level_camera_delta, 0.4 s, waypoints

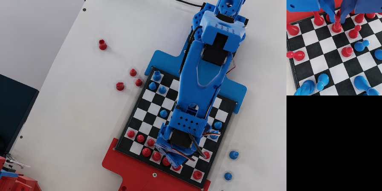R 61 680 68, -1 100 -4, -66 3 75, 5. Camera 725, 0 97 26, 100 0 0

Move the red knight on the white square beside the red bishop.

R499488499500500500495
